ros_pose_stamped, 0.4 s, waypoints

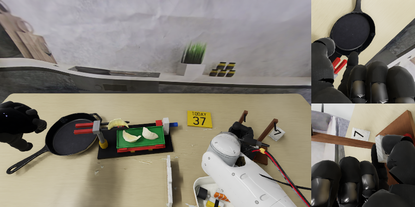R 474 -364 54, -31 -76 -57, -92 39 -1, 6, tips -29 -155 181, -15 -163 178, -26 -129 97, -21 -133 86, 2 -125 79. L 413 332 222, 0 8 -100, 100 0 0, 33, tips -39 128 201, -18 166 196, -20 121 110, -9 124 99, -1 121 84. Camera 163 -12 615, 70 1 -72, 0 -100 -1
right_pose: {position: {x: 0.4743, y: -0.3642, z: 0.0537}, orientation: {x: 0.487, y: -0.740, z: 0.262, w: 0.383}}
right_gripper: {position: 0.0060}
right_thumb: {thumb_x: -0.0287, thumb_y: -0.1545, thumb_z: 0.1814}
right_index: {index_x: -0.0151, index_y: -0.1629, index_z: 0.1781}
right_middle: {middle_x: -0.0256, middle_y: -0.1292, middle_z: 0.0974}
right_ring: {ring_x: -0.0209, ring_y: -0.1334, ring_z: 0.0863}
right_little: {little_x: 0.0020, little_y: -0.1248, little_z: 0.0792}
left_pose: {position: {x: 0.4128, y: 0.3320, z: 0.2223}, orientation: {x: -0.706, y: -0.707, z: -0.028, w: 0.031}}
left_gripper: {position: 0.0332}
left_thumb: {thumb_x: -0.0387, thumb_y: 0.1276, thumb_z: 0.2011}
left_index: {index_x: -0.0181, index_y: 0.1659, index_z: 0.1964}
left_middle: {middle_x: -0.0203, middle_y: 0.1212, middle_z: 0.1095}
left_ring: {ring_x: -0.0087, ring_y: 0.1236, ring_z: 0.0989}
left_little: {little_x: -0.0005, little_y: 0.1215, little_z: 0.0841}

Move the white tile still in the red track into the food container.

right_pose: {position: {x: 0.4515, y: -0.4146, z: 0.0535}, orientation: {x: 0.486, y: -0.740, z: 0.260, w: 0.385}}
right_gripper: {position: 0.0000}
left_pose: {position: {x: 0.4127, y: 0.3319, z: 0.2224}, orientation: {x: -0.706, y: -0.707, z: -0.028, w: 0.031}}
left_gripper: {position: 0.0327}
left_thumb: {thumb_x: -0.0386, thumb_y: 0.1271, thumb_z: 0.2012}
left_index: {index_x: -0.0183, index_y: 0.1663, index_z: 0.1966}
